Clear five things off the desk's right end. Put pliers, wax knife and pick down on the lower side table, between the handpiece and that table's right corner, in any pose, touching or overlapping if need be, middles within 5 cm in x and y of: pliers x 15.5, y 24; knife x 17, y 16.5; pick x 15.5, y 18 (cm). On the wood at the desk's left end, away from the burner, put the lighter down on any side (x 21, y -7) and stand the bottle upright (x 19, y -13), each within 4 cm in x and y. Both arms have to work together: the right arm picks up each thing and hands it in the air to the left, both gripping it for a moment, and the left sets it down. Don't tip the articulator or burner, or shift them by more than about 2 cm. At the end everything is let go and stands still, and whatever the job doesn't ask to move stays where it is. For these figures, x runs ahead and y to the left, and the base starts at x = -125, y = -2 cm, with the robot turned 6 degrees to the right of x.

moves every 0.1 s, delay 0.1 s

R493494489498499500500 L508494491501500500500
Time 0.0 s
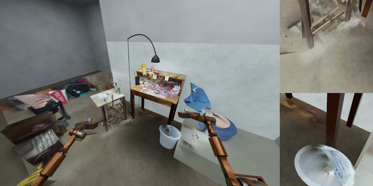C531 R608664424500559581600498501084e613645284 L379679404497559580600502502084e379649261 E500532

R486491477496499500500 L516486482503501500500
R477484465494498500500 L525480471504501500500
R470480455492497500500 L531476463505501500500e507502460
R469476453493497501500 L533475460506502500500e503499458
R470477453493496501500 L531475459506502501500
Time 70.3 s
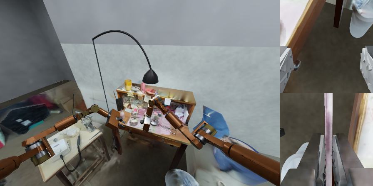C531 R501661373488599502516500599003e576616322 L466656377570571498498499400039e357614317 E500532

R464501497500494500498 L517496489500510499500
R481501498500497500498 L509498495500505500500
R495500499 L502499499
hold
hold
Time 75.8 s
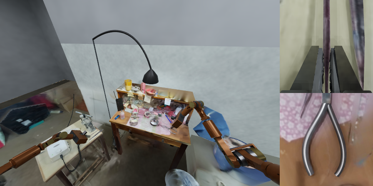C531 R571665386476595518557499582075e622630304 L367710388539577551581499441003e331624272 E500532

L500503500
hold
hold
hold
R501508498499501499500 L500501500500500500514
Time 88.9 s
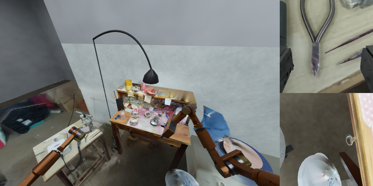C531 R542653359470594517549500587083e607637297 L366685380475585547588500547044e363642267 E500532

L517465515500500500509
L513474511501500500507
L507487506e509500509
L502497502
hold
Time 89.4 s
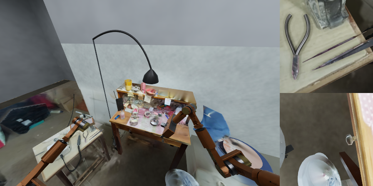C531 R542653359470594517549500587083e607637297 L374670387475584548589499546058e367641278 E500532

hold
hold
hold
hold
hold
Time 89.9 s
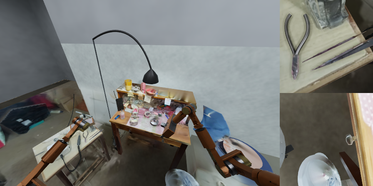C531 R542653359470594517549500587083e607637297 L374670387475584548589499546058e368641278 E500532

hold
hold
hold
hold
hold
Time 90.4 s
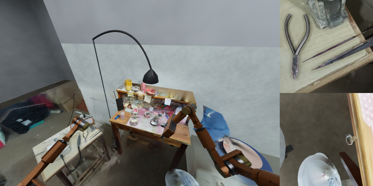C531 R542653359470594517549500587083e607637297 L374670387475584548589499546058e368641278 E500532

hold
hold
hold
hold
hold
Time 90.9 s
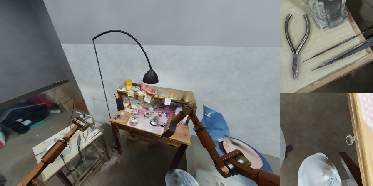C531 R542653359470594517549500587083e607637297 L374670387475584548589499546058e368641278 E500532

done
